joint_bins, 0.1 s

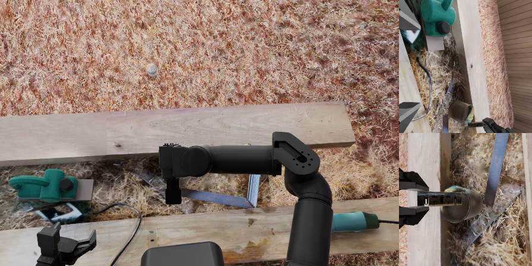R joints -86 -21 97 -101 36 -2 80, 460 25 189, 42 -3 -91, 5 100 -2, 27. L joints 53 7 43 -159 21 48 -33, 256 330 198, 79 -22 -57, -26 -97 1, 107. Camera 46 -43 1264, 42 -1 -91, -7 -100 -2

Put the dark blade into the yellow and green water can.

128 129 129 128 133 132 128 0 128 128 128 128 128 128 128 255
